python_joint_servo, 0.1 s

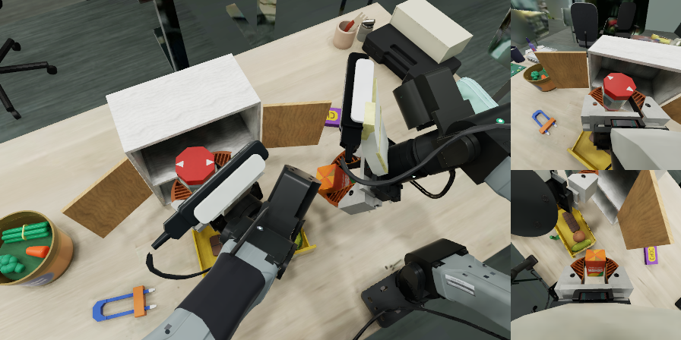R joints -6 54 47 -61 -28 -51, 212 -183 145, 36 44 -82, 77 -64 0, 49. L joints -58 97 55 -14 -66 -53, 335 32 153, 90 29 -32, 31 -95 0, 63. Camera 66 58 659, 41 -21 -89, -46 -89 0
right.servo_j([-0.105, 0.948, 0.814, -1.071, -0.492, -0.884])
right.gripper.move(0.049)
left.servo_j([-1.015, 1.691, 0.966, -0.236, -1.160, -0.930])
left.gripper.move(0.063)

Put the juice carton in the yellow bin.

right.gripper.move(0.043)
left.servo_j([-1.011, 1.694, 0.966, -0.216, -1.152, -0.912])
left.gripper.move(0.048)
